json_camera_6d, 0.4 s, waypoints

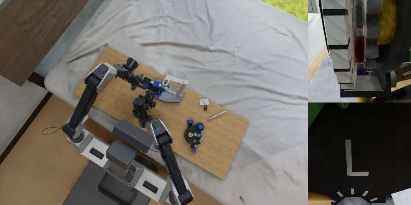R -12 -57 1172, 43 -67 61, 88 45 -14, 24. L -49 -92 1151, 76 51 41, -46 86 -21, 15. Camera 1229, 0 -23 -97
{"right": {"position": [-0.012, -0.057, 1.172], "rotation": [0.179, -0.598, -0.782, 0.884, 0.446, -0.138], "gripper": 0.024}, "left": {"position": [-0.049, -0.092, 1.151], "rotation": [0.456, 0.029, -0.890, -0.463, 0.862, -0.209], "gripper": 0.015}}

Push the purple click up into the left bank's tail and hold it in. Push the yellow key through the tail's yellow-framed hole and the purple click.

{"right": {"position": [-0.006, -0.038, 1.196], "rotation": [0.142, -0.656, -0.741, 0.886, 0.417, -0.200], "gripper": 0.000}, "left": {"position": [-0.049, -0.090, 1.152], "rotation": [0.460, 0.022, -0.887, -0.468, 0.856, -0.222], "gripper": 0.000}}
